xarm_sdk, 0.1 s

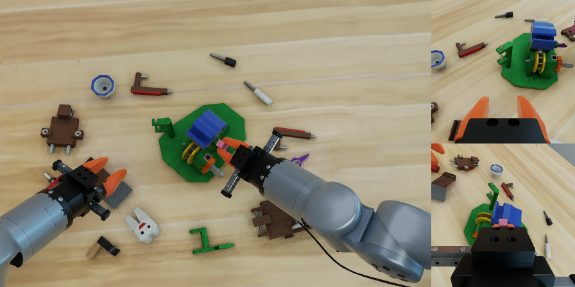R 326 -28 133, 61 52 -60, 77 -58 27, 11. L 302 163 137, 59 -47 -66, -62 -79 0, 31. Camera 138 1 756, 30 -2 -95, -8 -100 0
right.set_servo_cartesian([325.5, -27.9, 133.0, 155.3, -48.8, 72.0])
right.set_gripper_position(108)
left.set_servo_cartesian([302.2, 163.4, 136.9, 179.8, -49.0, -37.8])
left.set_gripper_position(294)

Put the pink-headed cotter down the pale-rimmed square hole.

right.set_servo_cartesian([325.5, -22.0, 130.1, 158.4, -51.2, 68.2])
right.set_gripper_position(0)
left.set_servo_cartesian([302.1, 163.5, 136.8, 179.8, -49.0, -37.8])
left.set_gripper_position(299)
